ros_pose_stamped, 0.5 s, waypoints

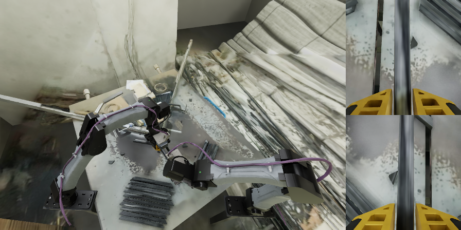R 125 -65 99, 47 34 -82, 58 -82 0, 15. L 228 6 97, -48 -30 -82, -57 82 3, 16. Camera -128 -54 804, 62 1 -78, 3 -100 1
right_pose: {position: {x: 0.1251, y: -0.0650, z: 0.0989}, orientation: {x: -0.908, y: -0.289, z: -0.289, w: 0.093}}
right_gripper: {position: 0.0155}
left_pose: {position: {x: 0.2284, y: 0.0061, z: 0.0965}, orientation: {x: 0.290, y: -0.910, z: 0.075, w: 0.288}}
left_gripper: {position: 0.0156}

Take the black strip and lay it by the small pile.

right_pose: {position: {x: 0.1250, y: -0.0670, z: 0.0934}, orientation: {x: -0.911, y: -0.287, z: -0.283, w: 0.087}}
right_gripper: {position: 0.0023}
left_pose: {position: {x: 0.2299, y: 0.0040, z: 0.0971}, orientation: {x: 0.292, y: -0.909, z: 0.082, w: 0.286}}
left_gripper: {position: 0.0000}
